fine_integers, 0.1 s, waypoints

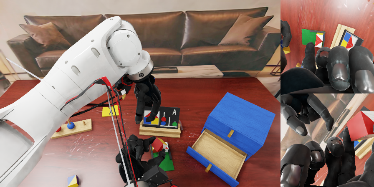R 404 -61 185, 57 -82 -9, -82 -57 -3, 29, tips -55 -134 168, -26 -168 161, -30 -151 102, -14 -149 95, -3 -130 70. L 471 -4 225, -58 28 -76, 56 -55 -62, 49, tips -38 127 203, -19 178 195, -1 133 118, 2 131 100, 14 126 83. Camera 165 -9 616, 73 1 -68, 1 -100 0
40421,-6137,18483,17191,-9272,16029,2874,-5490,-13386,16762,-2577,-16760,16103,-3026,-15076,10172,-1378,-14920,9519,-261,-13009,6953,47055,-449,22469,-23026,-10643,5871,4920,-3825,12685,20348,-1907,17754,19540,-78,13328,11804,217,13130,9959,1417,12600,8332

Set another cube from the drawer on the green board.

39781,-3768,19465,17445,-7983,16621,754,-5489,-13393,16761,-2633,-16851,16156,-3027,-15076,10171,-1386,-14915,9507,-262,-13009,6951,45578,-2143,22356,-22800,-9330,6022,5150,-3734,12755,20333,-1840,17660,19510,-89,13326,11787,216,13130,9959,1430,12593,8350
